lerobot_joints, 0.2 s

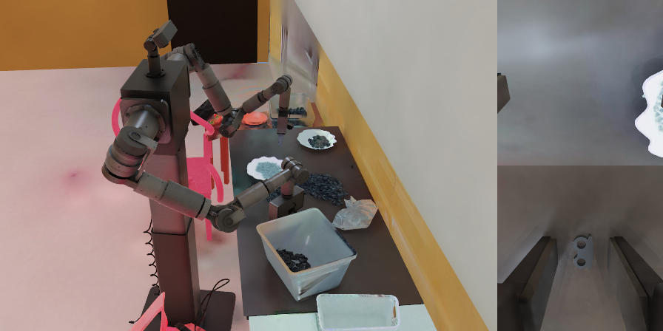R joints 150 -94 -129 -55 32 106 75, 493 -111 12, 1 0 -100, -64 -77 -1, 25. L joints -115 -87 105 -109 -13 135 -22, 444 420 100, -5 0 -100, 0 -100 0, 80. Camera 499 -1560 1294, -9 82 -56, 99 10 0
{"right_j1.pos": 149.9, "right_j2.pos": -94.2, "right_j3.pos": -128.9, "right_j4.pos": -54.6, "right_j5.pos": 32.3, "right_j6.pos": 105.7, "right_j7.pos": 74.9, "right_grip.pos": 31, "left_j1.pos": -115.1, "left_j2.pos": -87.3, "left_j3.pos": 105.3, "left_j4.pos": -108.8, "left_j5.pos": -12.9, "left_j6.pos": 134.5, "left_j7.pos": -21.7, "left_grip.pos": 100}

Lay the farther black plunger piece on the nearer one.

{"right_j1.pos": 149.9, "right_j2.pos": -94.2, "right_j3.pos": -128.9, "right_j4.pos": -54.7, "right_j5.pos": 32.3, "right_j6.pos": 105.7, "right_j7.pos": 74.6, "right_grip.pos": 0, "left_j1.pos": -115.1, "left_j2.pos": -87.3, "left_j3.pos": 105.3, "left_j4.pos": -108.8, "left_j5.pos": -12.9, "left_j6.pos": 134.5, "left_j7.pos": -21.7, "left_grip.pos": 100}
